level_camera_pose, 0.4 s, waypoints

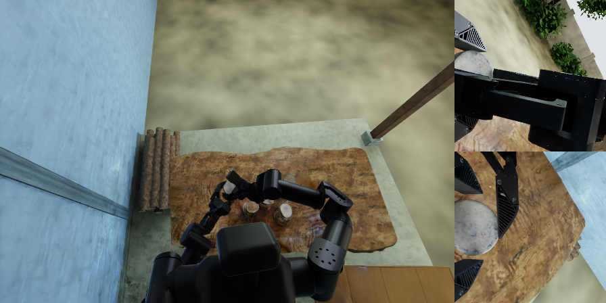R 10 1118 333, -46 82 34, 59 0 80, 84. L 17 1113 337, 44 31 84, 73 42 -54, 69. Camera 1310, 0 90 44, 100 0 0
R503780333454582534559500580084 L504778334544531584573542446069

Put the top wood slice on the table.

R511772328454582534559500581084 L499789331553533578570534438054
